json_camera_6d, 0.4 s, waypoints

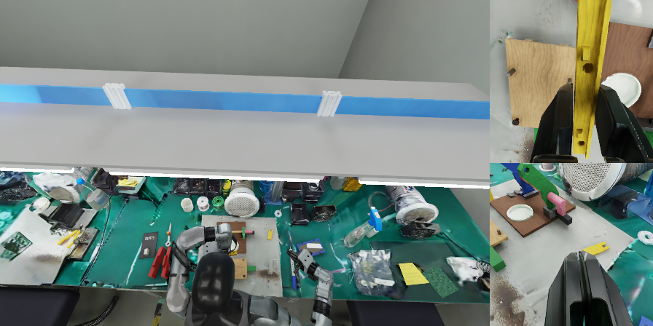R 198 401 881, -67 -28 69, 69 -57 44, 0. L -103 429 925, -13 65 75, -13 -76 63, 15. Camera 1090, 2 -64 -76
{"right": {"position": [0.198, 0.401, 0.881], "rotation": [-0.269, -0.770, -0.578, 0.690, -0.573, 0.442], "gripper": 0.000}, "left": {"position": [-0.103, 0.429, 0.925], "rotation": [-0.983, 0.017, -0.180, -0.130, -0.762, 0.635], "gripper": 0.015}}

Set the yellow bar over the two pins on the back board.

{"right": {"position": [0.199, 0.413, 0.882], "rotation": [-0.243, -0.801, -0.548, 0.690, -0.539, 0.483], "gripper": 0.000}, "left": {"position": [-0.055, 0.453, 0.943], "rotation": [-0.999, 0.004, -0.038, -0.027, -0.781, 0.624], "gripper": 0.000}}
